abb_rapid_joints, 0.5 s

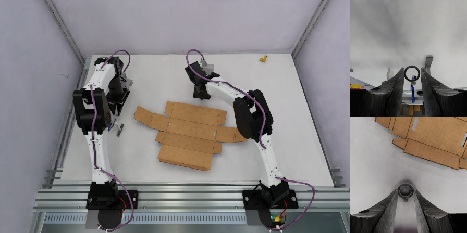R joints 31 133 106 -35 23 37, 482 -73 21, 57 -13 -81, -21 -98 1, 23. L joints 0 132 113 -79 -4 15, 380 325 48, -15 5 -99, -27 -96 -1, 23. Camera -167 21 946, 50 4 -87, 0 -100 -4
T_ROB_R: MoveAbsJ [31.0,133.3,106.0,-35.0,23.2,37.1], vmax, fine, tool0;
T_ROB_R: g_MoveTo 23.1;
T_ROB_L: MoveAbsJ [-0.1,132.4,113.4,-79.5,-3.5,15.3], vmax, fine, tool0;
T_ROB_L: g_MoveTo 22.9;

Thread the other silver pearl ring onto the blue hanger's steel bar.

T_ROB_R: MoveAbsJ [31.0,133.4,106.1,-35.0,23.2,37.1], vmax, fine, tool0;
T_ROB_R: g_MoveTo 40.2;
T_ROB_L: g_MoveTo 0.0;
